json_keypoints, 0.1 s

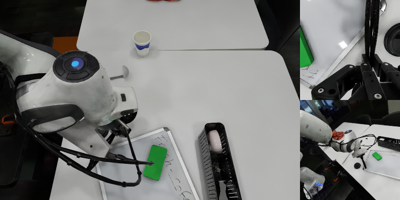R 476 -162 89, 2 0 -100, -82 57 -1, 14. Camera 585 -363 682, 1 46 -89, 100 -5 -1
{"arm": {"points": [474.4, -162.5, 209.0, 490.3, -172.0, 89.2, 462.4, -152.8, 88.8]}}

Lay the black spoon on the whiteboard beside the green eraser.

{"arm": {"points": [490.9, -235.2, 206.2, 500.3, -236.5, 86.1, 480.6, -233.1, 86.2]}}
